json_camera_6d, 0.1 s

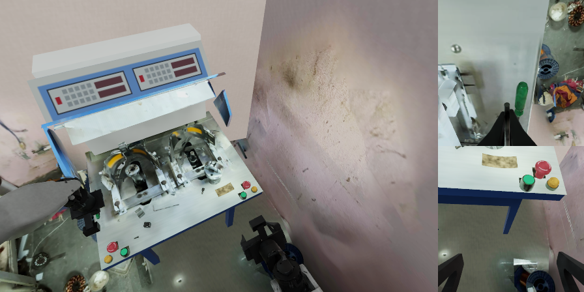R 124 287 725, -23 -17 96, 90 -41 14, 89. L -450 238 801, -8 51 86, -89 35 -28, 5. Base. Camera 825, 0 -63 -78
{"right": {"position": [0.124, 0.287, 0.725], "rotation": [-0.367, -0.897, -0.246, 0.901, -0.408, 0.144], "gripper": 0.089}, "left": {"position": [-0.450, 0.238, 0.801], "rotation": [0.441, 0.789, -0.428, -0.894, 0.346, -0.283], "gripper": 0.005}, "base": [0.000, 0.000, 0.000]}

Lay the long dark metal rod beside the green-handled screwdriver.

{"right": {"position": [0.124, 0.287, 0.725], "rotation": [-0.367, -0.898, -0.244, 0.902, -0.407, 0.143], "gripper": 0.089}, "left": {"position": [-0.447, 0.241, 0.826], "rotation": [0.405, 0.801, -0.441, -0.912, 0.321, -0.254], "gripper": 0.000}, "base": [0.000, 0.000, 0.000]}
